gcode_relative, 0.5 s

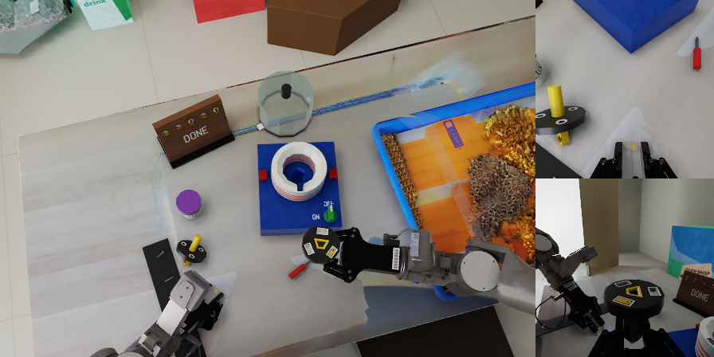R 313 -111 163, 44 90 1, 90 -44 0, 20. L 323 85 13, 42 -61 -68, -83 -56 0, 21. Camera 160 26 985, 34 -11 -93, -31 -95 0

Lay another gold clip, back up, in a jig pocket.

T1 G91 G1 X0.0 Y0.0 Z0.0 A0.0 B0.0 C0.0 S0.0
T2 G91 G1 X1.7 Y-2.8 Z1.0 A16.3 B10.7 C1.3 S20.1
